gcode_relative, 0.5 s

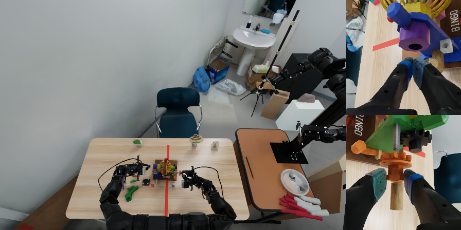R 335 -126 124, 56 68 -48, 66 -3 75, 17. L 386 103 129, 33 -81 -48, -82 1 -58, 0. Camera -68 -62 1273, 62 0 -78, -1 -100 -1

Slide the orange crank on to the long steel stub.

T1 G91 G1 X0.6 Y3.8 Z-0.7 A0.0 B0.0 C0.0 S0.0
